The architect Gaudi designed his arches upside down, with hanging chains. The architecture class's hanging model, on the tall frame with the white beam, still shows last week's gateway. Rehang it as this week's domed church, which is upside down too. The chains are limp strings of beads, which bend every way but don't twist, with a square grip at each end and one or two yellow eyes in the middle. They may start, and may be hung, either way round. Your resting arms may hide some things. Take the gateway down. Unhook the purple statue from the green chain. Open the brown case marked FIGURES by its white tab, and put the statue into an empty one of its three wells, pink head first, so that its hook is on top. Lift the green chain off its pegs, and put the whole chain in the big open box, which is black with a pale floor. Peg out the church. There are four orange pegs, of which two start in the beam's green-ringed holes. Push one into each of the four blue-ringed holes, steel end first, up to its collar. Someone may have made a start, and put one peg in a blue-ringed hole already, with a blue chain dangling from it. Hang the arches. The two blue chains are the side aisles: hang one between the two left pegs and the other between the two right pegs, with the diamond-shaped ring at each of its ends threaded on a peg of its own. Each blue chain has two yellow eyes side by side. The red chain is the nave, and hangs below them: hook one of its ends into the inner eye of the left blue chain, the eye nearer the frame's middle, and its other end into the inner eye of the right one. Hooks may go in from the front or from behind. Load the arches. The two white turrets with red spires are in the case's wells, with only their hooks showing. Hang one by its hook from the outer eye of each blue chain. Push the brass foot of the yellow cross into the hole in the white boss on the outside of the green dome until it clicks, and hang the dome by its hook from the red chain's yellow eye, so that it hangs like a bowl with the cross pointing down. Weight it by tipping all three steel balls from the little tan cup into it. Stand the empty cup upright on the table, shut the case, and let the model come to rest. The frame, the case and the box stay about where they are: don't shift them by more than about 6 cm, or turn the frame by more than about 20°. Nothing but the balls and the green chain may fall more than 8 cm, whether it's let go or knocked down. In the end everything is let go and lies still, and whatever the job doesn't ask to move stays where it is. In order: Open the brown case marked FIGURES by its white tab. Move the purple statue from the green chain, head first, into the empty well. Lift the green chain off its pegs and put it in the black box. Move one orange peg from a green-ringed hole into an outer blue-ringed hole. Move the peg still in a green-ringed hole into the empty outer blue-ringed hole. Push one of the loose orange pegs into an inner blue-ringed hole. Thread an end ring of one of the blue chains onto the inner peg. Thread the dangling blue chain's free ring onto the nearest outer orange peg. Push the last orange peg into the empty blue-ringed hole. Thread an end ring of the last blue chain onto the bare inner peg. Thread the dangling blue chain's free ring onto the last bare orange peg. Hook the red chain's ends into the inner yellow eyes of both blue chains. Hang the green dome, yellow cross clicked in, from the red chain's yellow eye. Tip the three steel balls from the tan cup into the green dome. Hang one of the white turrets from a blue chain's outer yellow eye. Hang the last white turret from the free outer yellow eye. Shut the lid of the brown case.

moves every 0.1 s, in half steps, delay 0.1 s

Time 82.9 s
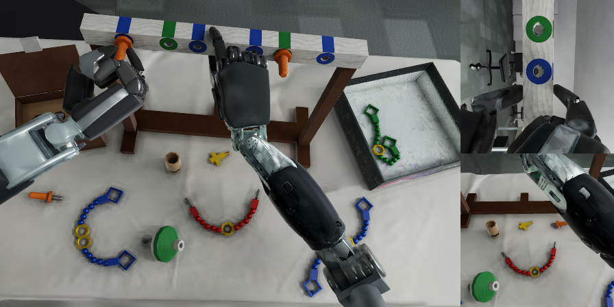C566 R502607344469500595501400501032e560648266 L469605337512492599597521490014e402609259

L501502498500498493492
L501500498500498493492
L499502502500498493492
L500502504500500493492
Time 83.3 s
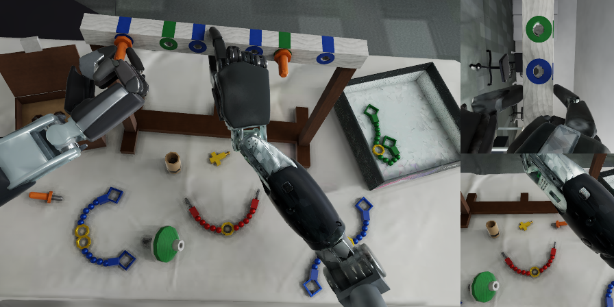C566 R502607344469500595501400501032e560648266 L469605337510491599598517492014e402610259

L500502504500500493492
L500502500500498493492
L499502497500498493492
L499502497
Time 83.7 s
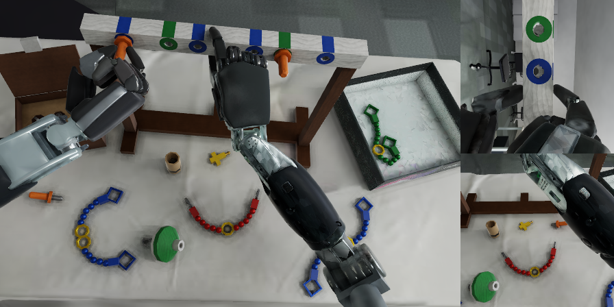C566 R502607344469500595501400501032e560648266 L469605337509491599599512492014e402611259

L500502500
hold
L501504503
L500504507
L501502505
L500500500
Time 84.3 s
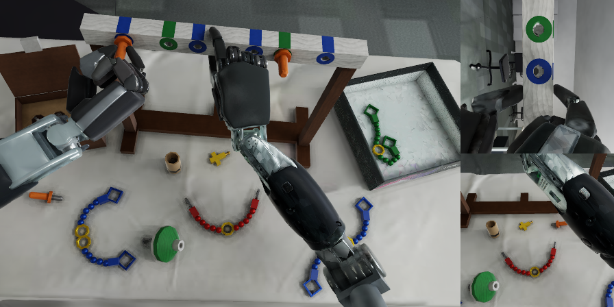C566 R502607344469500595501400501032e560648266 L469605338509491599599510492014e403611260

L500500500
hold
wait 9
R497500498501498498514 L500500500500500500514
hold
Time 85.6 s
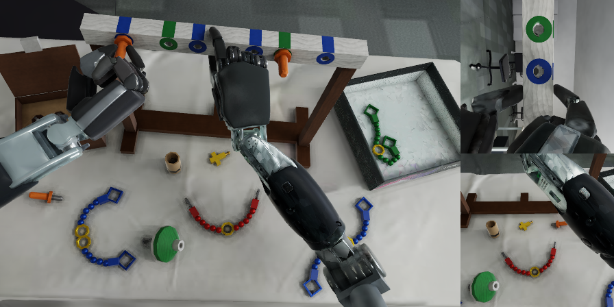C566 R502607344469500595501400501032e560648266 L469605338509491599599510492013e403611260

R498500496500500500506 L500500500500500500506
hold
R503500502500500500515 L501500498500500500511
R503500502500500500515 L501500498500500500511
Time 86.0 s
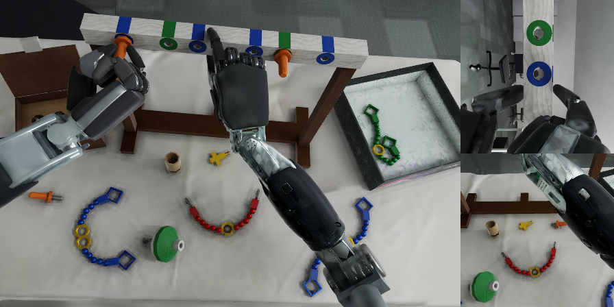C566 R501607343468500595500400500036e560648266 L469605338509491599599511492016e403611260

R503500502500502500508 L501500498500500500507
R503500502
R503500502
R503500502
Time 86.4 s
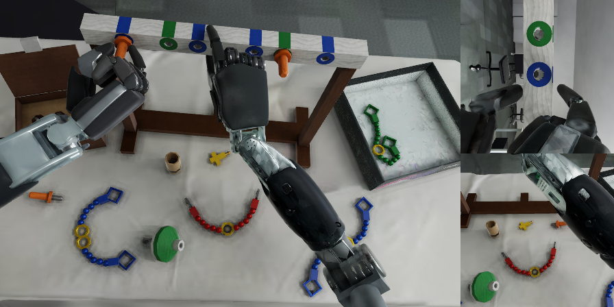C566 R501607343468500595500400500043e560648266 L469605338508491599599510493021e402611259

R503500502
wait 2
R505500491 L498498487
R508500482 L498496476
R516502456 L498490455499502497500
R524502438 L500486436500502496500
R554496434491504499495 L508488449493512473508
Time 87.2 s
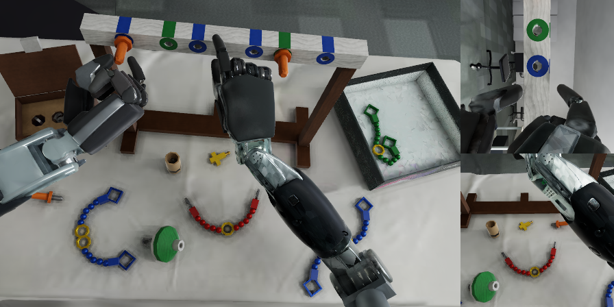C566 R504607335469500595500400500043e567650263 L470603329509491599599508491021e400611256

R581490436482510499495 L514492471483522449508
R590484441482514499490 L517492482482522443509
R589484445482514499491e551512460 L523492484482522443507
R564492482488508500494e516518472 L524494486481524441508
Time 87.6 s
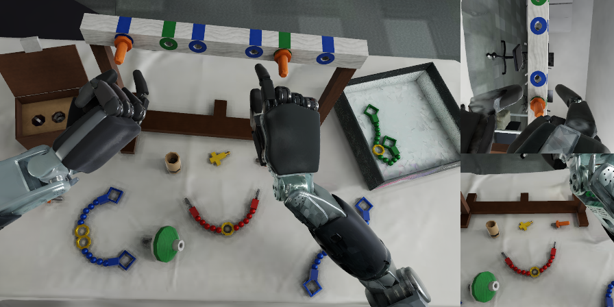C566 R520605324476513596500401513039e578651258 L473602324521497598594472479028e398615254

R538502518494504503500 L524496491481524441507
R517506538 L529502498481516441509
R504508544 L534506506479510441507
R499506538 L539514516475508439508
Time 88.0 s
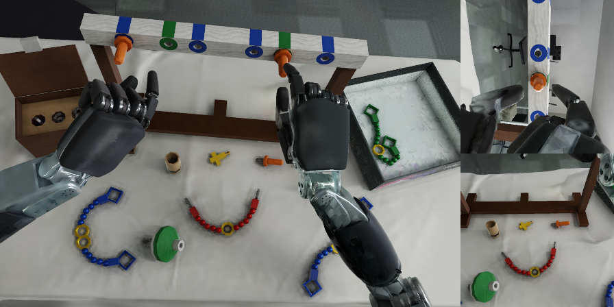C566 R527605327480517596501402517034e579652255 L479601322535498594568432473034e403626256

R500504532 L541516526475504439507
R500502523 L542520527472504440509
R499502518 L542520527472504440508
R499500509500500500490 L540518530476504442508
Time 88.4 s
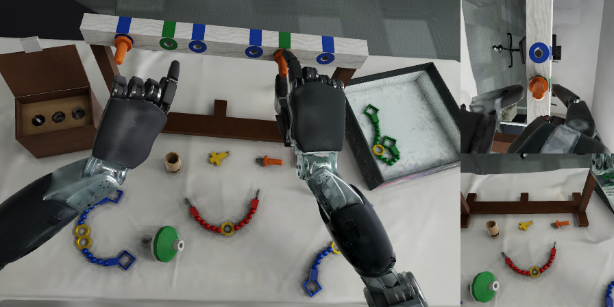C566 R527606333480517596501402518034e577652257 L488604327538500592529405488041e416639261

R499500502500500500490 L536514534478504446507
R498498499500500500488e491506499 L534510550488502470505
R500500500500500500491 L534506561495500493500
R500500500499498502487 L526500554
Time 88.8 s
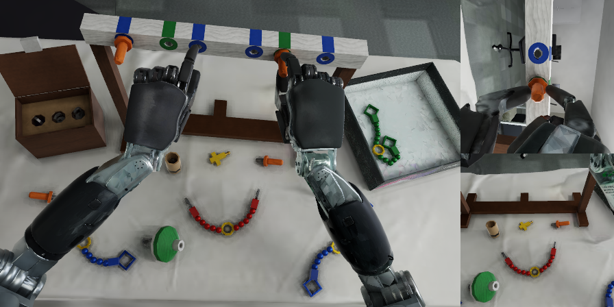C566 R527606334480517597501402518015e576652257 L496607336540500591500400500045e431646264

R500500500500500500491 L519498543
R500500500500500500493 L511498532
R500500500500500500493 L509498521
R498500499500500500493 L503498511503498499491
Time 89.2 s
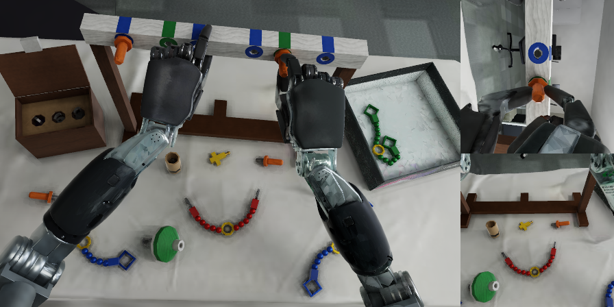C566 R527606334480517596501402518012e576652257 L500607344540500592500400500045e437643268

L501500503503498499491
hold
hold
hold
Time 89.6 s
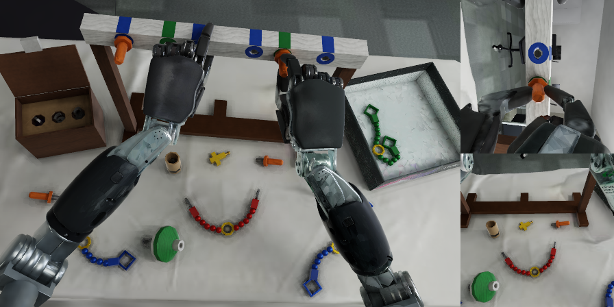C566 R527606334480517596501402518012e576652257 L500607344540499592500400499042e438643268

hold
L499500502500500500488
L499500502500500500488
hold
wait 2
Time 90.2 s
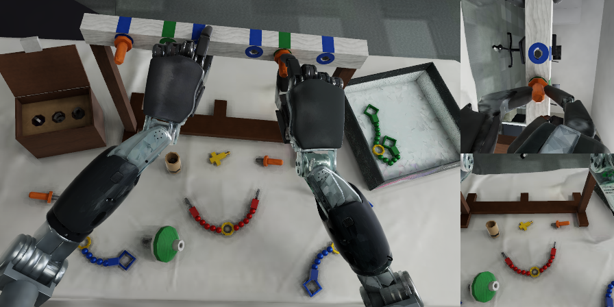C566 R527606334480517596501402518012e576652257 L500607345540499592500400499031e438643268

hold
L500500500498500499487
L500500500498500499487
L500500500500500500488
L500500500500500500488
L500500500498500499488
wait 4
R499498490
R499496481
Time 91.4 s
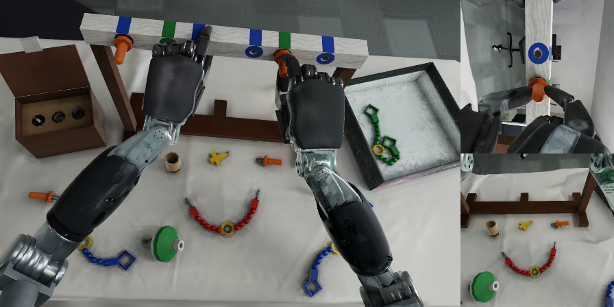C566 R527606334480517596501402518012e576652257 L500607345540499592500400499031e438643268

R497494473
R497494468
R511494469
R528494472
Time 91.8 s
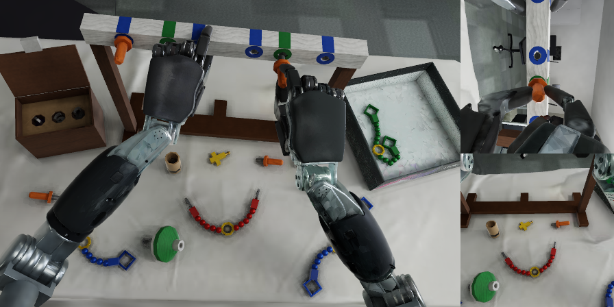C566 R527605328479517596501402518012e578653255 L500607345540499592500400499031e438643268

R554498483
R573500494
R569500501
R555500502
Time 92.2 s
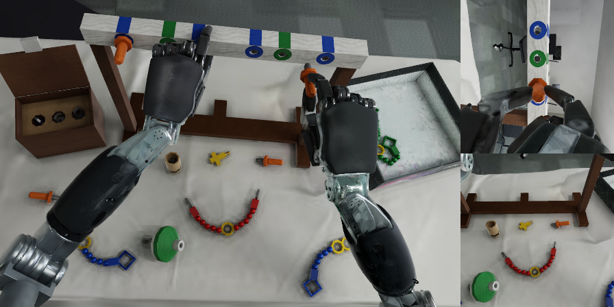C566 R537604325479517596501402518012e584654250 L500607345540499592500400500031e438643268

R530502508
R513502514
R504500509
R502498504
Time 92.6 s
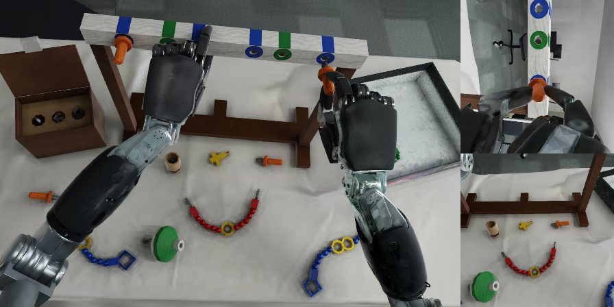C566 R543605326480517596500402518012e586654248 L500607345540499592500400500031e438643268

hold
hold
R502498504
R503498506
R502498508
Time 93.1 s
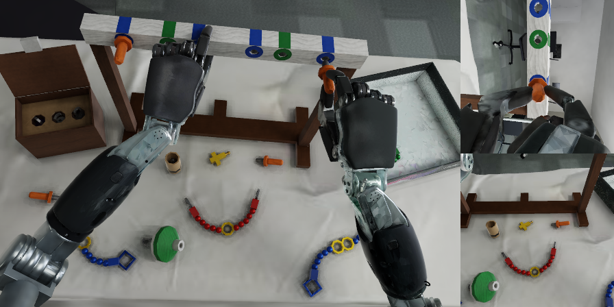C566 R543605327480517596500402518012e586654248 L500607345540499592500400500031e438643268

R501500510
R501500510
R502500508
R502500508
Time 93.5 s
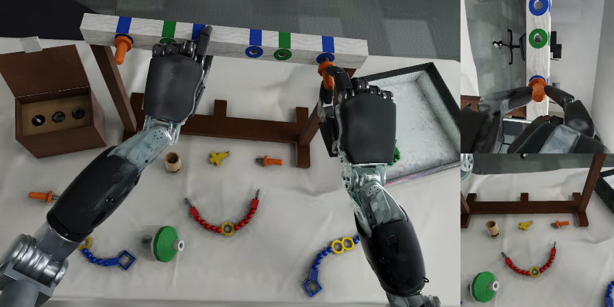C566 R543605329480517596500402518012e585653249 L500607345540499592500400500031e438643268

R502500508
R499500509
R501500510
R500500507
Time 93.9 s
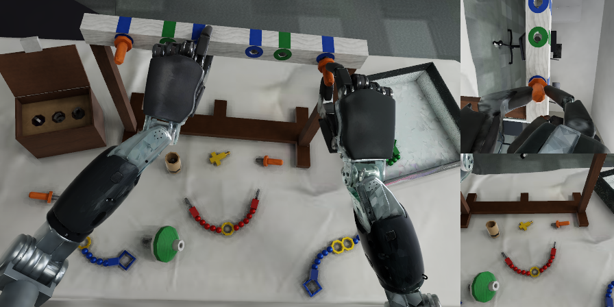C566 R543605331480517596501402518012e585653250 L500607345540499592500400500031e438643268

R500500507
R501500510
R501500510
R500500507
